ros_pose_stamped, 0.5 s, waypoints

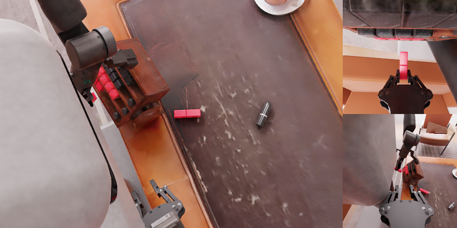R 105 -41 371, -10 90 -42, 99 11 0, 31. L 28 237 143, -36 -4 -93, 12 -99 -1, 19. Camera 141 -73 1124, 9 19 -98, 91 -42 0
right_pose: {position: {x: 0.1051, y: -0.0410, z: 0.3714}, orientation: {x: -0.561, y: -0.630, z: -0.359, w: 0.400}}
right_gripper: {position: 0.0305}
left_pose: {position: {x: 0.0276, y: 0.2366, z: 0.1430}, orientation: {x: 0.981, y: 0.061, z: -0.186, w: 0.007}}
left_gripper: {position: 0.0190}

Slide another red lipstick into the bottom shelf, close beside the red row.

right_pose: {position: {x: 0.1051, y: -0.0412, z: 0.3712}, orientation: {x: -0.565, y: -0.630, z: -0.356, w: 0.395}}
right_gripper: {position: 0.0310}
left_pose: {position: {x: 0.0505, y: 0.2386, z: 0.1234}, orientation: {x: 0.981, y: 0.061, z: -0.185, w: 0.007}}
left_gripper: {position: 0.0000}
